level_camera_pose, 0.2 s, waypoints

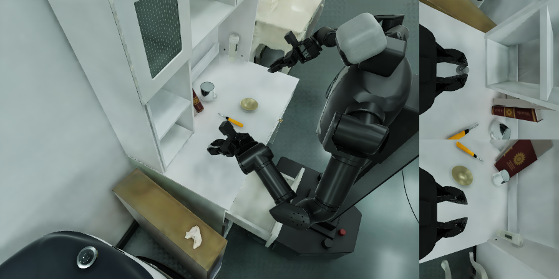R 347 950 1158, -61 73 32, 46 0 89, 37. L 4 1025 669, -65 65 39, 51 0 86, 24. Camera 1118, 0 82 57, 100 0 0
R587738539439573532546500589037 L501756417435565539551500586024

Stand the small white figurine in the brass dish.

R587738539439573532547500589038 L510755430440564547561500579000
